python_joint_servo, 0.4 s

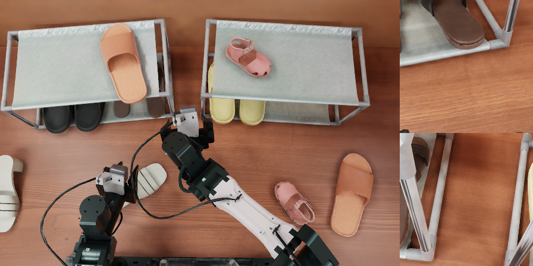R joints 46 104 73 -5 32 19, 412 48 189, 85 13 -51, 16 -99 1, 92. L joints -2 42 12 7 10 4, 287 212 147, 90 -20 -38, -21 -98 2, 45. Camera 152 6 969, 28 0 -96, 1 -100 0
right.servo_j([0.804, 1.819, 1.282, -0.095, 0.552, 0.340])
right.gripper.move(0.092)
left.servo_j([-0.039, 0.731, 0.206, 0.124, 0.169, 0.061])
left.gripper.move(0.045)

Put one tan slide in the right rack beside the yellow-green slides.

right.servo_j([0.921, 1.921, 1.519, -0.170, 0.624, 0.352])
right.gripper.move(0.093)
left.servo_j([0.176, 0.255, 0.159, -0.102, 0.251, 0.052])
